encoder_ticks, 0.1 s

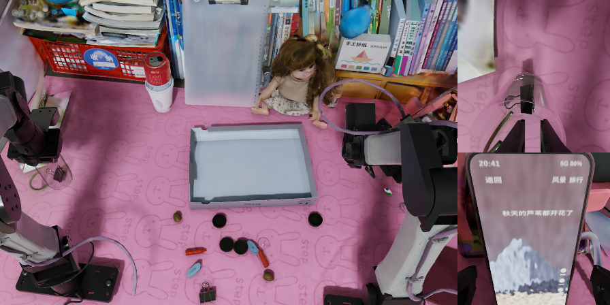R joints 9 102 46 1 58 50, 373 -397 90, 43 -79 -43, -88 -48 0, 88. L joints 26 79 51 -49 4 16, 245 421 94, 23 4 -97, 17 -99 0, 11. Camera -213 -49 834, 58 7 -81, 12 -99 0
2147,3211,2571,2063,2709,2618,88,2349,2952,2625,1494,2090,2233,11

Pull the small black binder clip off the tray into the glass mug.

2145,3216,2571,2073,2703,2615,89,2349,2952,2636,1484,2090,2233,16
